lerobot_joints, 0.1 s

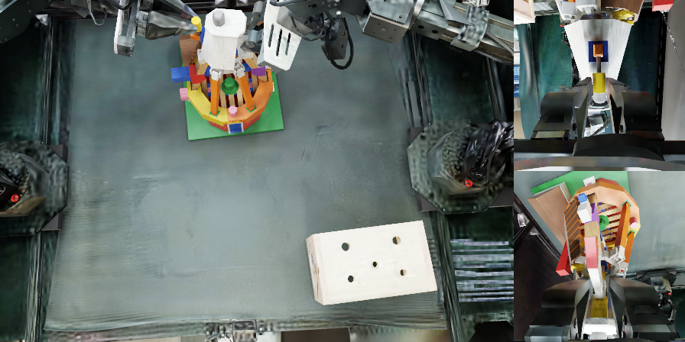R joints -25 -1 0 5 60 169, 177 -32 275, 14 48 -86, -97 24 -3, 13. L joints 47 -8 24 -82 52 99, 194 56 310, -14 -95 -27, 99 -16 2, 13. Camera -191 -26 901, 23 -2 -97, -5 -100 0
{"right_j1.pos": -25.0, "right_j2.pos": -1.1, "right_j3.pos": -0.1, "right_j4.pos": 4.9, "right_j5.pos": 60.4, "right_j6.pos": 168.6, "right_grip.pos": 20, "left_j1.pos": 46.9, "left_j2.pos": -7.6, "left_j3.pos": 24.1, "left_j4.pos": -81.6, "left_j5.pos": 52.2, "left_j6.pos": 99.2, "left_grip.pos": 20}

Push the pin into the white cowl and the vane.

{"right_j1.pos": -25.0, "right_j2.pos": -1.1, "right_j3.pos": -0.1, "right_j4.pos": 4.9, "right_j5.pos": 60.4, "right_j6.pos": 168.6, "right_grip.pos": 18, "left_j1.pos": 46.9, "left_j2.pos": -7.5, "left_j3.pos": 24.4, "left_j4.pos": -81.8, "left_j5.pos": 52.2, "left_j6.pos": 99.6, "left_grip.pos": 0}
